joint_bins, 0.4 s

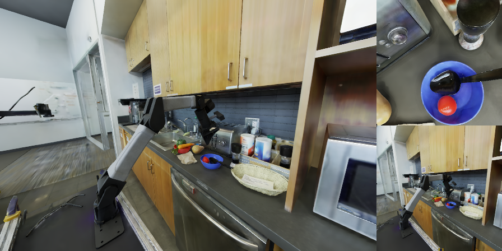R joints 1 131 134 -66 6 33, 513 17 166, 46 -9 -88, -51 -84 -18, 54. Camera 10 -450 397, 61 77 -19, 78 -63 -3

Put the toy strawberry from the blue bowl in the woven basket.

127 144 148 117 126 135 181
